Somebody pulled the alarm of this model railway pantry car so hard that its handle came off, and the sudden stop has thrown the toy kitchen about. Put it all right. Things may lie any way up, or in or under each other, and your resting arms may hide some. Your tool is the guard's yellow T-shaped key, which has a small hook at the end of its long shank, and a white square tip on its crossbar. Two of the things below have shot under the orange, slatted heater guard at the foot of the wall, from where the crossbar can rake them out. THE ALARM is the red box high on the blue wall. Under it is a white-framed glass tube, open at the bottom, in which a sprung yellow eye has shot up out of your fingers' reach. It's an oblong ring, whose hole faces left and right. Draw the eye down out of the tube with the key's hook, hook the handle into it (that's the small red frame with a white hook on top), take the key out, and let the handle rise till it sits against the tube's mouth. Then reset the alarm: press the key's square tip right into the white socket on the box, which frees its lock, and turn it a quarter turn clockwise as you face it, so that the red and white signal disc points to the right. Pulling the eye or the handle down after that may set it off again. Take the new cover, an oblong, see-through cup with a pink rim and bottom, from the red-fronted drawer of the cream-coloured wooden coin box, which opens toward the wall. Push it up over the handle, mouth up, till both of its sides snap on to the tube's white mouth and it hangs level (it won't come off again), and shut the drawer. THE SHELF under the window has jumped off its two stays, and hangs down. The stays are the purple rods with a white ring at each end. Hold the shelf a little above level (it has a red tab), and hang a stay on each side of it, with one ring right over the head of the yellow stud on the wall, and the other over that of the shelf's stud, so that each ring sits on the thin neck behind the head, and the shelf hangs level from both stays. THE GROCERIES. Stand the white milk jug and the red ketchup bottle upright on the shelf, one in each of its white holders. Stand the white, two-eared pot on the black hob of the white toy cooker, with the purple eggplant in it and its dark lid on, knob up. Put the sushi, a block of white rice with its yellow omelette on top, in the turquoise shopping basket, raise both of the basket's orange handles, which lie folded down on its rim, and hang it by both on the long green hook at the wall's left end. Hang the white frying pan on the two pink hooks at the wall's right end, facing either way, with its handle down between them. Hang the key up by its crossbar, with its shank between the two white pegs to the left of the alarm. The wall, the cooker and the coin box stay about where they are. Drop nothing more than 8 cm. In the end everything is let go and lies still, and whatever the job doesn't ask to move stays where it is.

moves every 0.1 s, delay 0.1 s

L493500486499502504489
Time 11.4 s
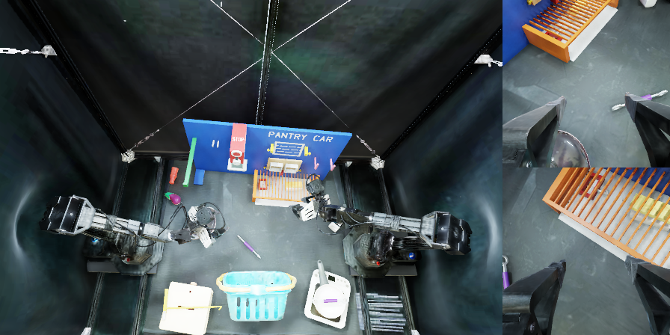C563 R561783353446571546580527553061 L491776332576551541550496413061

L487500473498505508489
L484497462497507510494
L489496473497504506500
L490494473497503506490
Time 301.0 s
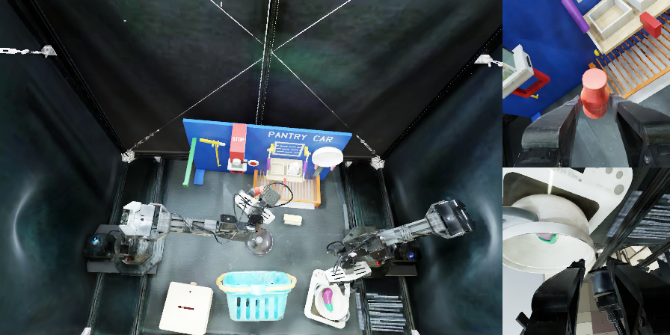C563 R604787270517586452597493522021 L523759357517554582581539457028

L528481523500484483490
L527481525500484483490
L526482530500484483490
L524482532500485483490
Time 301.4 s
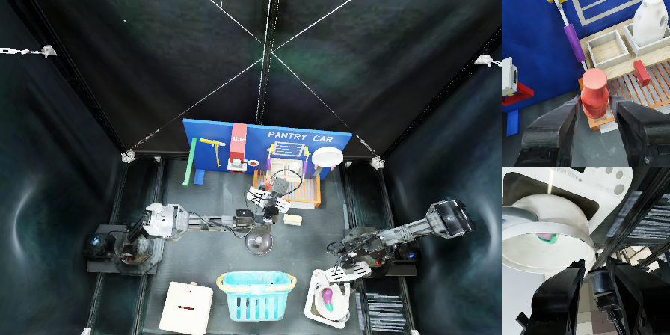C563 R604787270517586452597493522021 L535756365510552585595520476028

L516484527500489487490
L509486525500492491490
L507487522501494493490
L505487522501496494490
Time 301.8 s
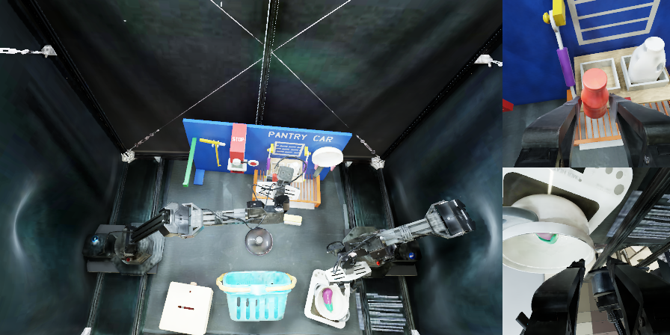C563 R604787270517586452597493522021 L540756373507553585599509487028

L503487520501497495490
L501487522502497496490
L498486524502496496490
L495485527502495496490
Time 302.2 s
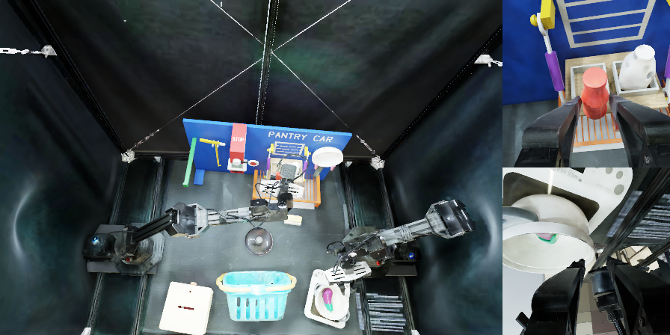C563 R604787270517586452597493522021 L543756373508553584599506487028

L494485529502495497490
L493485531503495497490
L492486532503495497490
L491486531503495497490
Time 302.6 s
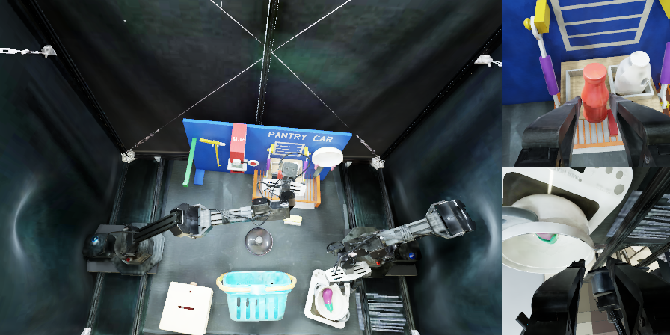C563 R604787270517586452597493522021 L545756375508554584599504488028

L490487528503495498490
L489487525502496498490
L489487523502496499490
L489487523502496499490
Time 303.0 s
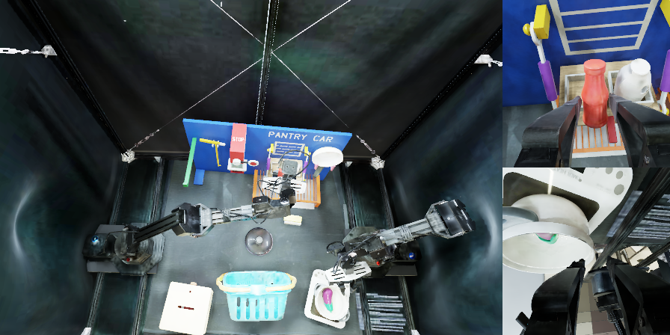C563 R604787270517586452597493522021 L545756376508553584599503489028

L489487522503496499490
L490489520502496499490
L492491515502497499490
L493492512
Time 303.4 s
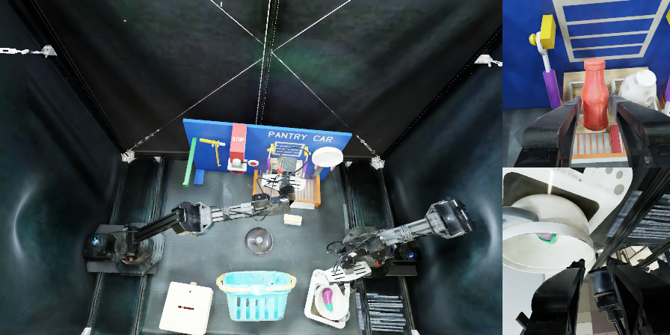C563 R604787270517586452597493522021 L542754383504552585600503493028

L501494497
L509496482500504499490
L509496481500504499490
L505496488
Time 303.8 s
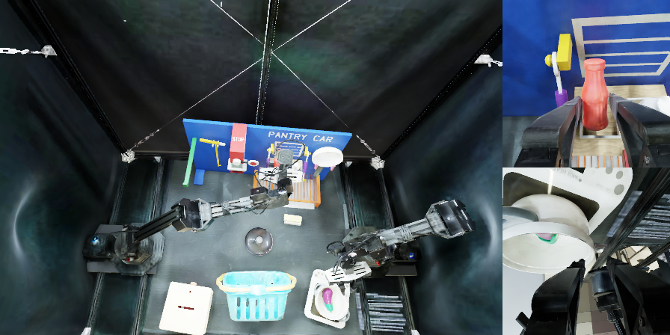C563 R604787270517586452597493522021 L542754383504551586600503493028

L500497497
L498497501
L498498503
L499500502
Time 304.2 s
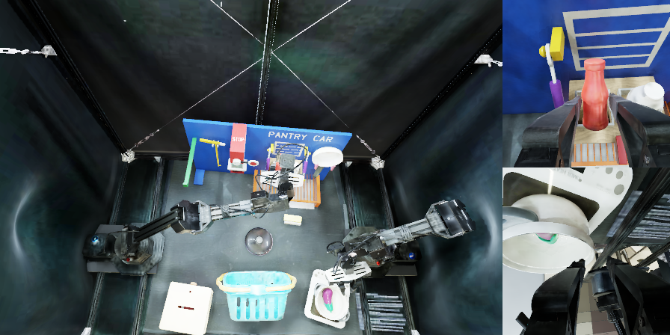C563 R604787270517586452597493522021 L543753382506551586600502492028

L499500502
L499500502
hold
hold
hold
